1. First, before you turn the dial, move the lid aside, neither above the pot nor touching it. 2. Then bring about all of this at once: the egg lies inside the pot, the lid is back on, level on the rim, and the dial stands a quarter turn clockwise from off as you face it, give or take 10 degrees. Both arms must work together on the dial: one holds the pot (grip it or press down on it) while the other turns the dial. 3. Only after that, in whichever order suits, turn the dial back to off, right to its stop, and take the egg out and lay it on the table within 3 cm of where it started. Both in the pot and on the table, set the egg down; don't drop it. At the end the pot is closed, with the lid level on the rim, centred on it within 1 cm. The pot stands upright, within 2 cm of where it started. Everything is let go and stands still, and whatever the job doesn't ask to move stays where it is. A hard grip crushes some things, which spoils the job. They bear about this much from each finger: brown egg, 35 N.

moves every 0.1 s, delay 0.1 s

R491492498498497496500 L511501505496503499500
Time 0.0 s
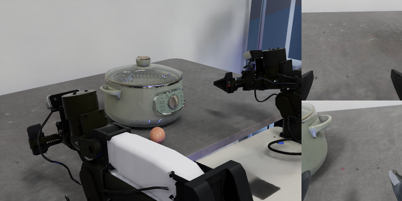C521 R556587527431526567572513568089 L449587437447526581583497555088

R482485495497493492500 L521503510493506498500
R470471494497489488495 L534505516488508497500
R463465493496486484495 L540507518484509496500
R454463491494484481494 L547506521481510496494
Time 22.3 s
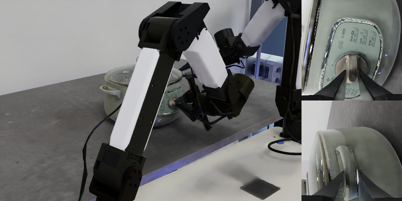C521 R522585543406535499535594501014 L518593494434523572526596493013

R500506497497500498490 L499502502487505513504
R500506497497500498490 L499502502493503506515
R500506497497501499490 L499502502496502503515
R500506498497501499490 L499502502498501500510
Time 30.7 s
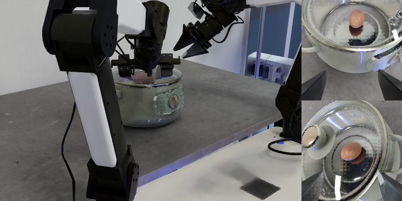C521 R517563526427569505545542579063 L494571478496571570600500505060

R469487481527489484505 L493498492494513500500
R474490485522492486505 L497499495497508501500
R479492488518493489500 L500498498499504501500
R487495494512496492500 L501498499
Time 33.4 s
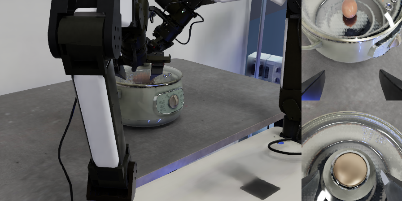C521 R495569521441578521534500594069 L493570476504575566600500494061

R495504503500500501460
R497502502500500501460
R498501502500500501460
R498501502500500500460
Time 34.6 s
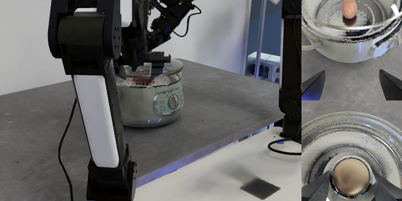C521 R496560524441577523537501593045 L493570477504576565600500494063

R542482548503517504490 L501508531492501501509
R543487550503518504490 L501511537490501501507
R540486547503517505490 L502514545490501501508
R539484547503516506490 L503518548491501501505
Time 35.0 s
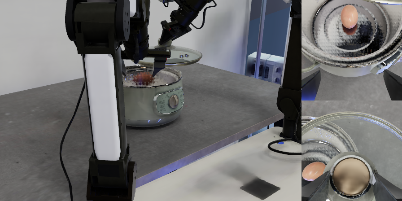C521 R515559543451579537559499581045 L493572492503582557600501493073

R539484547504516506490 L502520545492500501505
R540485547504516505490 L502520540494500500500
R540486547505516505490 L501517532495500500500
R540485548505516505490 L501515527496500500500
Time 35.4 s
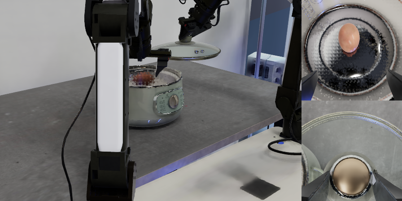C521 R532559560460579547576500565045 L494578509503586551600500493078

R534485543506513504490 L500512518497500501500
R527484538506510504490 L499511512
R517483528506507505490 L498508505
R511483523506505505490 L498506501
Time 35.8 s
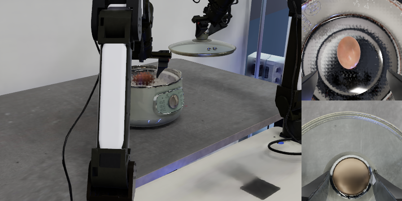C521 R546559573469579553586499551045 L495581515503587550600501492078

R502483515506502504490 L498504500
R497483510507500504490 L498504500
R494483507507499504490 L498505500
R495483507506499504490 L498505500
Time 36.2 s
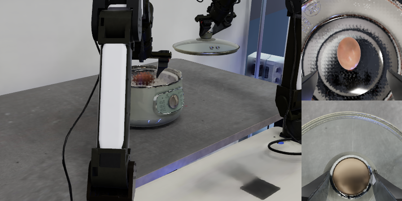C521 R547559575470579554587500549045 L495580515503587550600501492078

R495483507506499504490 L499505500
R495483507506499504490 L499505500
R495484507506499504490 L499506500
R496484507506499504490 L499506500
R496484507506499504490 L499505500
R496484507507499504490 L499505500
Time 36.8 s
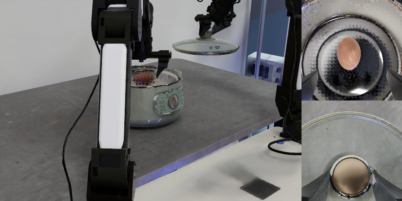C521 R547559575470579553587500549045 L495580515503587550600501492078

R495484507507499503490 L499506500
R495484507506499503490 L499506500
R495484507507499504490 L499506500
R496484507507500504490 L499506500
R496484507507500504490 L499505500
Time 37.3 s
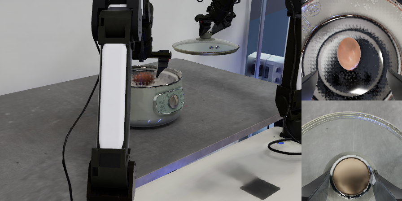C521 R547560575470579553587500549045 L495580515503587550600501492078

R496482508507499504490 L499506500
R495482508507499504490 L499504500
R495482508507500504490 L499503500
R495482508507500504490 L499503500
R495482508507499504490 L499503500
R496482508507499503490 L499503500
R496483508507500503490 L499503500
R496483507506500504490 L499503500
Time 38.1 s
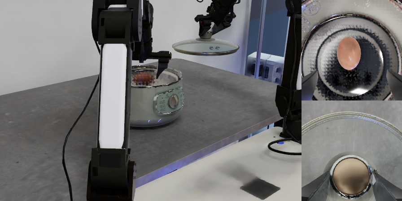C521 R547559575469579553587500549045 L495581515503587549600501492078

R495484507506499504490 L499502499
R496484507506499503490 L499501499
R496484507506500503490
R496484507506500503490 L499509504499499500500
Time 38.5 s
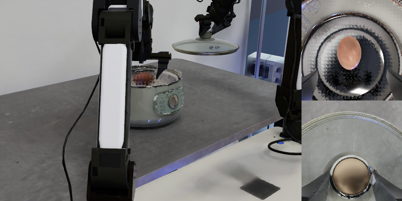C521 R547559575469579553587500550045 L495581515503587549600501492078

R496484507506500504490 L500516509500498500500
R496484507506499504490 L500528516500496500491
R496484508507499503490 L499533521501494500491
R496484508507500503490 L499532520500494500490
